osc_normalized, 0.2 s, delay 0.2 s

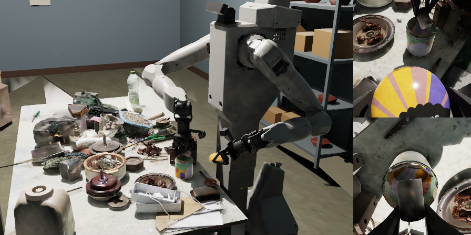R 364 137 136, -1 0 -100, 57 82 0, 28. L 260 311 162, 50 -65 -57, -78 -62 1, 87. Camera 967 1698 912, -32 -88 -34, -94 34 0

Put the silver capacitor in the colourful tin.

[-0.025, 0.008, -0.123, 0.000, 0.007, -0.006, 0.60, 0.000, 0.000, 0.000, 0.000, 0.000, 0.000, -0.02]
